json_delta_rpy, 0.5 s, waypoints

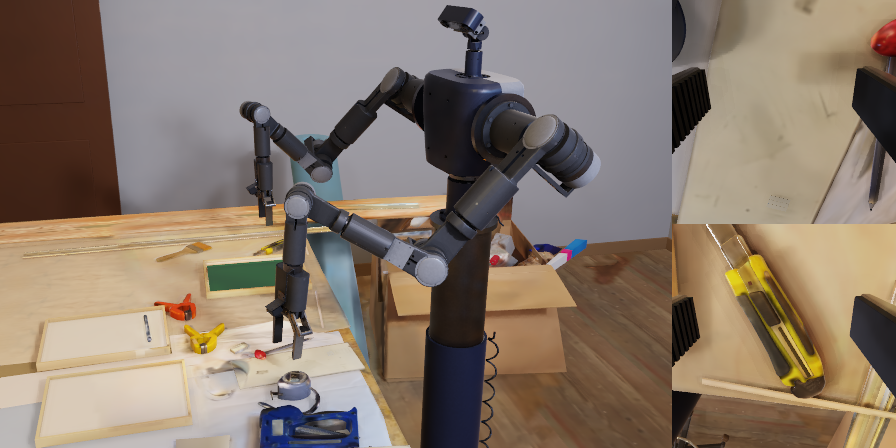R 458 -411 95, -1 2 -100, 0 -100 -2, 74. L 603 298 51, 9 -1 -100, 27 -96 3, 72. Camera 992 1673 868, -32 -88 -34, -94 35 0

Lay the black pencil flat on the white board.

{"right": {"position": {"x": 0.1, "y": 0.0, "z": 0.0}}, "left": {"position": {"x": -24.4, "y": -91.7, "z": -6.2}, "rotation": {"roll": -0.2, "pitch": 5.4, "yaw": 1.7}, "grip": 1.00}}
